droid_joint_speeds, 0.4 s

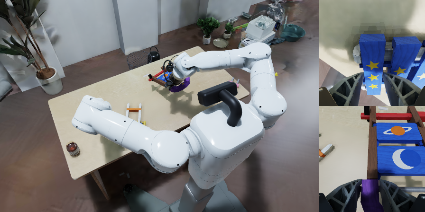R joints 3 -51 -10 -105 144 32 -66, 476 -74 187, 41 5 -91, 26 -96 6, 24. L joints -16 -49 68 -79 136 29 45, 366 235 36, -21 -42 -88, 89 -45 0, 26. Camera -277 364 1099, 56 -27 -78, -43 -90 0

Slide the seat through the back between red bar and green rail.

[0.03, 0.11, -0.07, -0.15, -0.71, 0.41, 0.39, 1.00, 0.00, 0.00, 0.00, 0.00, 0.00, 0.00, 0.00, 1.00]
